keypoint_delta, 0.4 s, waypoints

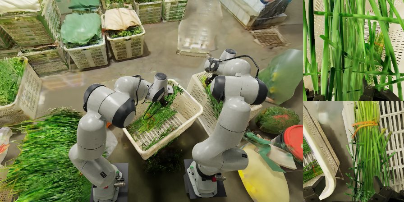R 504 1005 834, 0 100 2, 98 0 19, 88. L 67 1041 668, 4 100 6, 81 0 -58, 54. Camera 1144, 0 83 56, 100 0 0

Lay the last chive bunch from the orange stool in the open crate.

R521499506501500494500500500 L548529489469500514541501477
